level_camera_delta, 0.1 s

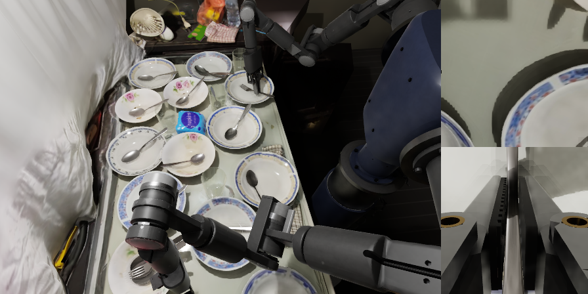R 166 816 887, 20 96 -19, 69 0 73, 6. L -91 703 91, 4 100 -3, -45 5 89, 74. Camera 850, 0 82 57, 100 0 0

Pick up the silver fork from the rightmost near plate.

R500496500500500500494
